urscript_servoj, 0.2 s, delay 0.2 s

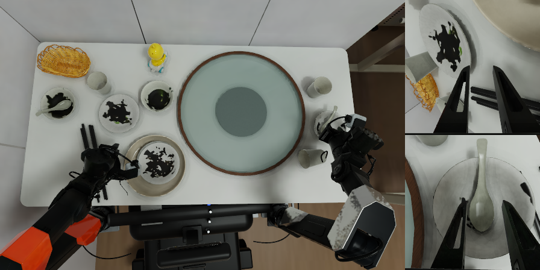R joints -27 92 -36 -14 5 -6, 311 -486 68, 69 -27 -67, -36 -93 0, 32. L joints -26 77 -29 2 8 79, 243 249 69, 65 -11 -75, -74 14 -66, 23. Camera 150 7 853, 17 -5 -98, -1 -100 5
servoj([-0.4733, 1.6105, -0.6281, -0.2382, 0.0938, -0.0966]) # right
rq_move(163) # right
servoj([-0.4622, 1.3474, -0.5034, 0.0429, 0.1420, 1.3799]) # left
rq_move(189) # left

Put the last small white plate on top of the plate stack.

rq_move(164) # right
servoj([-0.2987, 1.4575, -0.5133, -0.0384, 0.0413, 1.4947]) # left
rq_move(186) # left
